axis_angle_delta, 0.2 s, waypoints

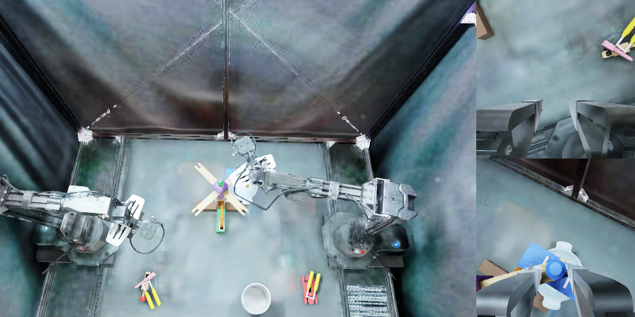R 193 -67 231, 50 29 -81, 50 -87 0, 21. L -1 272 192, 0 -14 -99, -92 39 -5, 29. Camera -253 -18 1228, 43 -3 -90, 1 -100 3

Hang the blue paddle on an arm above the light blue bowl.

right position: 0.2 -0.3 -0.8; rotation: -0.73 0.67 -0.14 0.6; gripper: 0.0
left position: 0.0 0.0 0.0; rotation: -0.41 0.90 -0.14 0.1; gripper: 2.9
